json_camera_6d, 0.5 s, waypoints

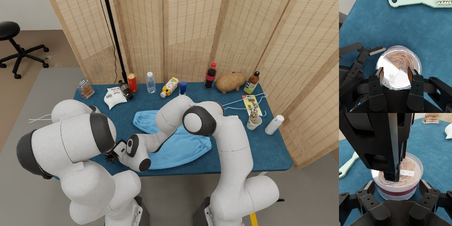R -340 212 1152, -69 -11 72, 58 -67 46, 82. L -358 177 1120, 0 57 82, -64 -63 44, 46. Camera 1102, 1 -57 -82
{"right": {"position": [-0.340, 0.212, 1.152], "rotation": [-0.431, -0.734, -0.524, 0.581, -0.671, 0.461], "gripper": 0.082}, "left": {"position": [-0.358, 0.177, 1.120], "rotation": [-0.765, 0.527, -0.371, -0.644, -0.628, 0.436], "gripper": 0.046}}

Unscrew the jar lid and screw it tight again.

{"right": {"position": [-0.348, 0.231, 1.146], "rotation": [-0.444, -0.735, -0.512, 0.571, -0.673, 0.471], "gripper": 0.043}, "left": {"position": [-0.362, 0.181, 1.129], "rotation": [-0.942, 0.274, -0.195, -0.336, -0.774, 0.536], "gripper": 0.045}}
